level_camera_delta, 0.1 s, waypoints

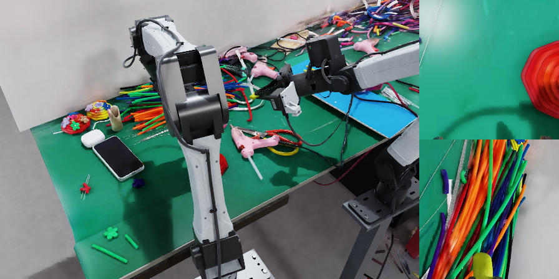R 127 613 827, -88 42 21, -37 -90 24, 7. L -58 614 767, 33 92 20, 54 -2 -84, 43. Camera 756, 0 68 73, 100 1 0

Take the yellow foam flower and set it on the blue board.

R519497522503509497494 L499520503491485501497
